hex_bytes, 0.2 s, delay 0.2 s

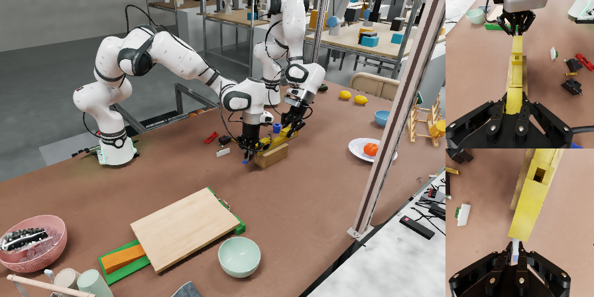R 106 761 1091, -4 100 -7, 85 0 -53, 18. L 299 739 1253, -45 82 -36, -62 1 78, 33. Camera 857, -1 55 84, 100 1 0

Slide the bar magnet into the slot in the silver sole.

7F77FC7F4800800800FFA800800800800800800FF8
